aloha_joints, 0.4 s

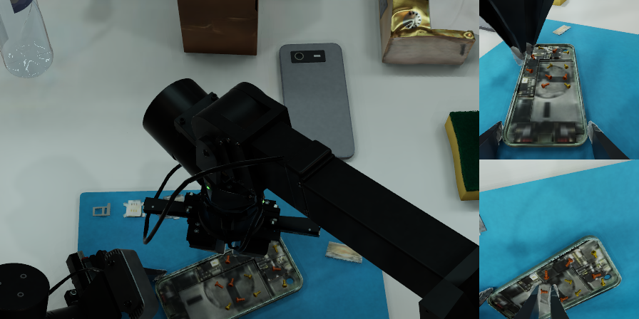R joints 41 131 109 -69 1 51, 331 -10 47, 0 0 -100, -16 -99 0, 10. L joints -27 108 21 58 35 20, 276 52 14, 38 -83 -41, -91 -41 0, 73. Camera 3 0 860, 47 -2 -88, -1 -100 2
[-0.469, 1.882, 0.369, 1.018, 0.605, 0.349, 0.86, 0.715, 2.284, 1.896, -1.210, 0.020, 0.884, 0.11]

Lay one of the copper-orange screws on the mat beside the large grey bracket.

[-0.473, 1.882, 0.368, 1.012, 0.605, 0.351, 0.71, 0.720, 2.303, 1.827, -1.121, 0.021, 0.888, 0.11]
